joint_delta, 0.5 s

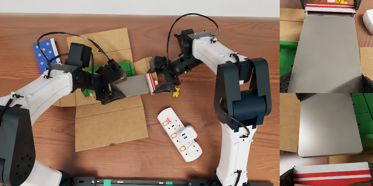R joints 13 129 95 -62 -54 -94, 368 -39 91, -23 77 -59, 96 26 -2, 83. L joints -11 99 58 -27 42 57, 338 84 106, 17 -70 -70, -97 -24 1, 78. Camera 43 1 750, 39 1 -92, 2 -100 -1

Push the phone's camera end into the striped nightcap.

R500494500500496500485 L500493499499504499459
